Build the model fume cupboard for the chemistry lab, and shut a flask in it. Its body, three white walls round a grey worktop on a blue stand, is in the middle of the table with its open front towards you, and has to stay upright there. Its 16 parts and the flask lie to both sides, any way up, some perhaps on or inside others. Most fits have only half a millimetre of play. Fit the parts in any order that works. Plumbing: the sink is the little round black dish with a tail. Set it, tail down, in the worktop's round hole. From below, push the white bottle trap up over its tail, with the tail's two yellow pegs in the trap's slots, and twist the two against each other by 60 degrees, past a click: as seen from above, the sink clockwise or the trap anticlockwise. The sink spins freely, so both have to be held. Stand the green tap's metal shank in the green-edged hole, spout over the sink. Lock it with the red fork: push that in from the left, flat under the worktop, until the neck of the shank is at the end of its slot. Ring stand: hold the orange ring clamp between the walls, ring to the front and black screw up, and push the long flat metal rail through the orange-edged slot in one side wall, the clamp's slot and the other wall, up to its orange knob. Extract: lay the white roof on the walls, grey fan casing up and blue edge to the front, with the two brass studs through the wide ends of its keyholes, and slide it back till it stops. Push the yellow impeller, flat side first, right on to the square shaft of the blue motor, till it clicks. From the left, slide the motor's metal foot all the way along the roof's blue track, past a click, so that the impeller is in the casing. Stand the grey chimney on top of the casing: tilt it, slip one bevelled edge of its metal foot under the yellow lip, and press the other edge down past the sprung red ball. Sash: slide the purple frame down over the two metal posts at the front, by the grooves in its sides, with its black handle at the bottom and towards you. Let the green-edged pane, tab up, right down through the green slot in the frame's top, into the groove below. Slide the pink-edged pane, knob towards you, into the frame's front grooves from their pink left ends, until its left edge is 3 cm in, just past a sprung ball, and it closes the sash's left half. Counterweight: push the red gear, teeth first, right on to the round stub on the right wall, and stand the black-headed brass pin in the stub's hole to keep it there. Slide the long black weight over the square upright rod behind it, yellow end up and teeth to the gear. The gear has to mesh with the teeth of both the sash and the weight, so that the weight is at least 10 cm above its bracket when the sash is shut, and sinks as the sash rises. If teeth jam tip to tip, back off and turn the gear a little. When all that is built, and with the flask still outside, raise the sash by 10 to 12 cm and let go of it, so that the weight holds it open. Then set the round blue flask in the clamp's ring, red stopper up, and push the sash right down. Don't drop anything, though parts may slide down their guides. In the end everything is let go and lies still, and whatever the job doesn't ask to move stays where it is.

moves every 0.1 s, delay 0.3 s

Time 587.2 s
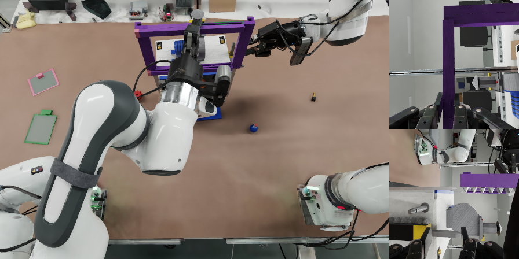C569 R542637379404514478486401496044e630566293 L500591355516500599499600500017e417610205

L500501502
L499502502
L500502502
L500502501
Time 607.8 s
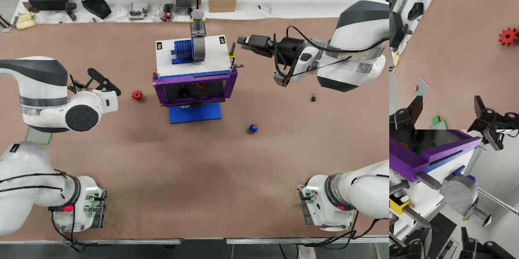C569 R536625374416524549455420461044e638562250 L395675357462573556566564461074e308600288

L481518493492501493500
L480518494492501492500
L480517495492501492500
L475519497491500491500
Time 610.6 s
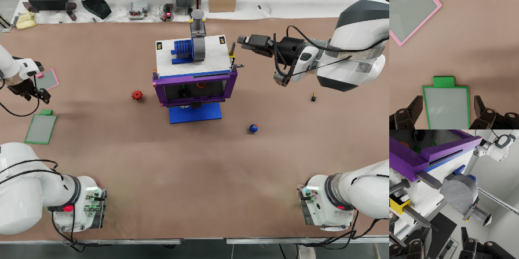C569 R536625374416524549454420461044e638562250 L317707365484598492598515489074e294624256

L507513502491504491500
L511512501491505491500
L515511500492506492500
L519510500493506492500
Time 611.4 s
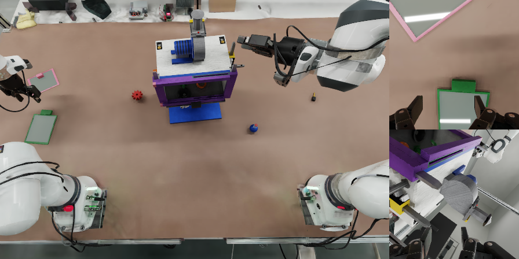C569 R536625374416524549455420461044e638562250 L304712368492598482600507498074e293626262

L526509499494507492500
L528509498495508493500
L531508498495509493500
L533507498495509493500
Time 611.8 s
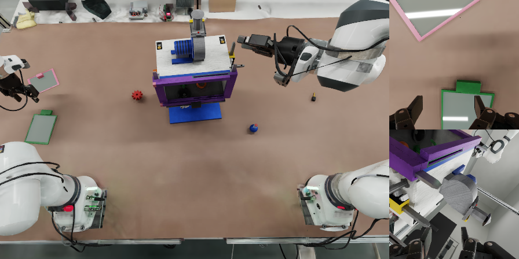C569 R536625374416524549455420461044e638562250 L301713368494598480600506500074e293626263

L533507497496509493500
L532507497496509493500
L528507499497507494500
L521506499498505496500
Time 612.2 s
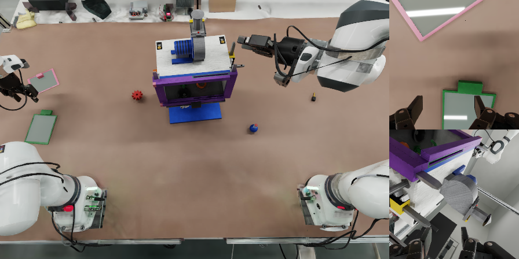C569 R536625374416524549454420461044e638562250 L302714368495598479600505499074e293626265

L514504499500503497500
L506502498
L501501497
L498499497
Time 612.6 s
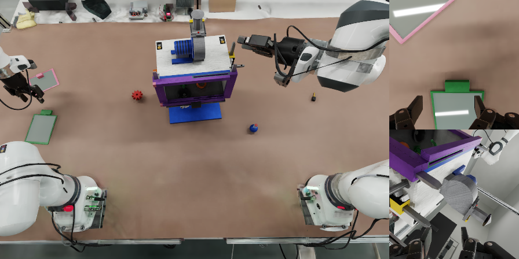C569 R536625374416524549455420461044e638562250 L308715369497597475600501493074e293627268

L497498497
L497498498
L498498499
hold
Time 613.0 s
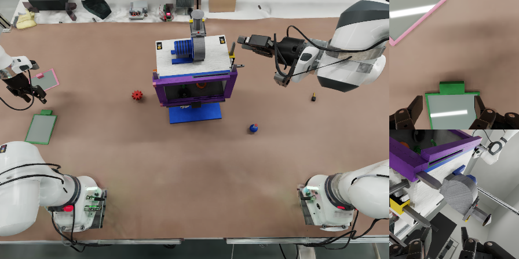C569 R536625374416524549455420461044e638562250 L309716368499597476600499492074e293629267

L500499502
L500500502
L499501502
L498501502
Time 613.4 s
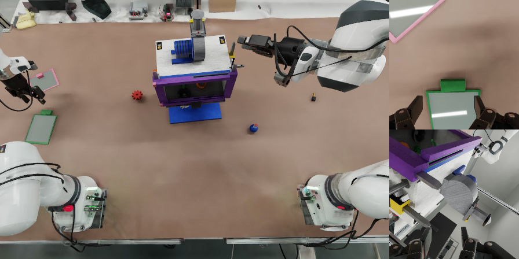C569 R536625374416524549455420461044e638562250 L309715367499597476600499492074e293629266

L498501502
L498501502
L499512499
L500523496
L501522495
L503525494
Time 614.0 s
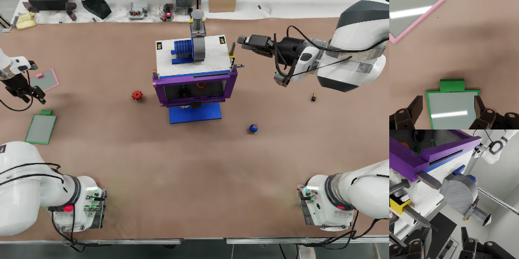C569 R536625374416524549455420461044e638562250 L309715368499597476600499492074e293629266

L504524494
L503523495
L504521495
L503516496e500504497
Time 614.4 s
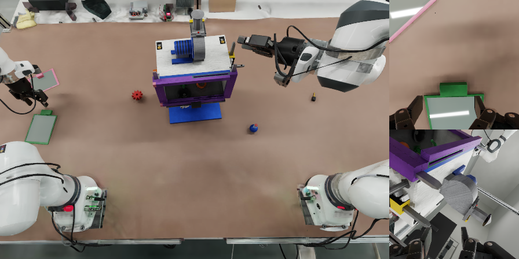C569 R536625374416524549455420461044e638562250 L309722366497597476600500491074e292630266

L503513497e500502497
L501511497
L500511496
L500511495
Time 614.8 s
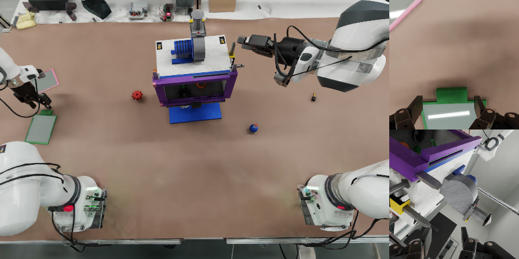C569 R536625374416524549455420461044e638562250 L309727365498597476600499490074e292632266

L500511495
L500511495
L501508496
L501505497
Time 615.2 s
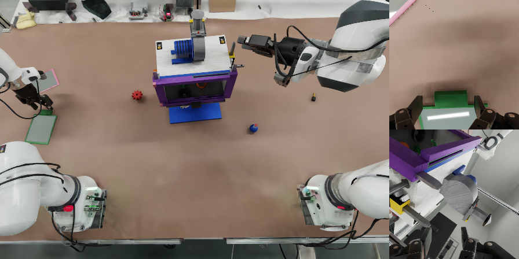C569 R536625374416524549455420461044e638562250 L309729365498597476600499490074e292632265

L501503498
L501502498
L501502498
L501502498
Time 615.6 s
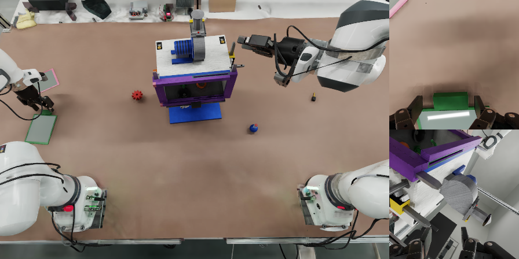C569 R536625374416524549455420461044e638562250 L309731364498597476600500490074e292633265

L501502499
hold
hold
hold
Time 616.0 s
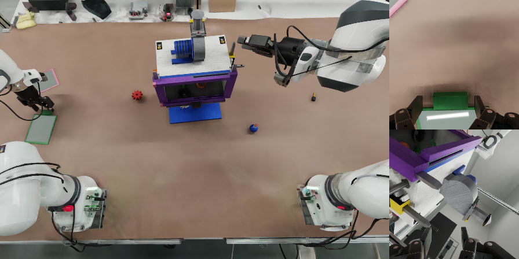C569 R536625374416524549455420461044e638562250 L309731364498597476600500492074e292633265

hold
L500500500500500500460
L499500500500500500460
L499500500500500500460
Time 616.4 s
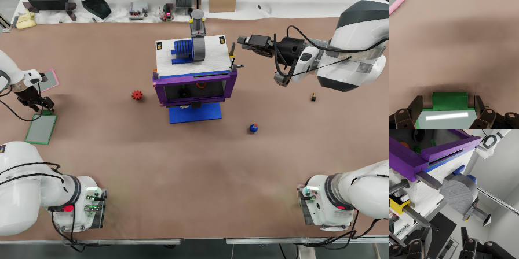C569 R536625374416524549455420461044e638562250 L310732364498597477600500492074e292633264

L499500500500500500460
L499500500500500500460
L499500500500500500460
L499500500500500500460
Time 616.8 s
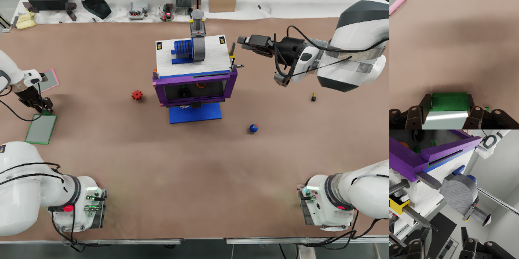C569 R536625374416524549455420461044e638562250 L310732364498597477600500492052e292633264

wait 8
L501488500
L503476500
L516465496503500500490
L531456489505500500490
L548450480507499500490
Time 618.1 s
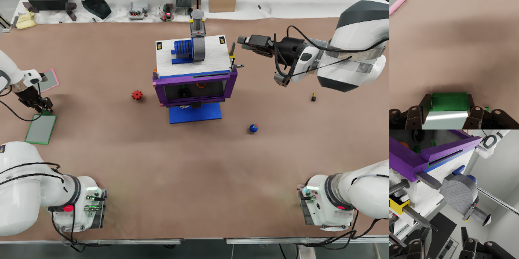C569 R536625374416524549455420461044e638562250 L309731364498597477600500492052e292633263

L559449472508499500490
L565449469509499500490
L567450469510499499490
L567451470511499499490e515476457
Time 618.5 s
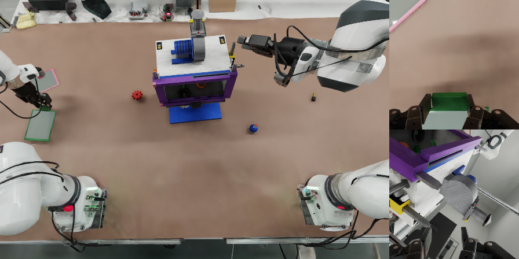C569 R536625374416524549455420461044e638562250 L318718364498599487600502493052e293630257

L566452471511498499490e515479460
L565453472511498499490
L564454472510498500490
L565455474510499499490
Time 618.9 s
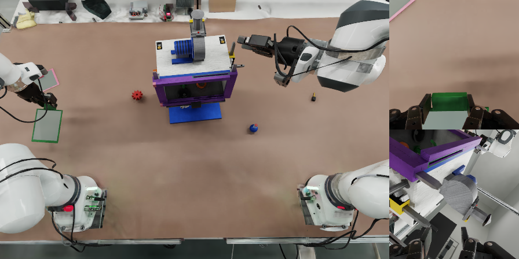C569 R536625374416524549455420461044e638562250 L337703358498600501600502494052e296627245

L565454476511499498490
L565454477511499498490e510494482
L565454477511498497490e508493485
L564454477511498498490
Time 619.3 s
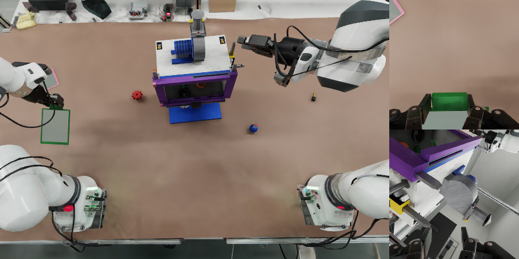C569 R536625374416524549455420461044e638562250 L354690352496599513600505495052e299623237

L563454477511498499490
L563454478511499499490
L566453480511500498490e496485520
L569451481511500497490e493481534
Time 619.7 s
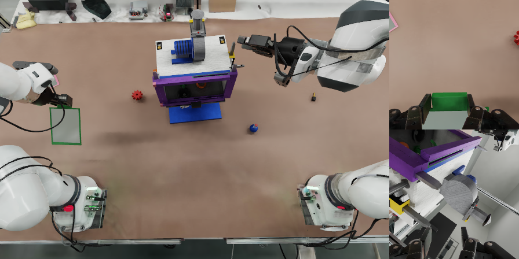C569 R536625374416524549455420461044e638562250 L370677347496597525600505498052e301622234

L570450480511500497490
L571450480511501497490
L570450479510501498490e499457569
L569449479509500500490e507444576
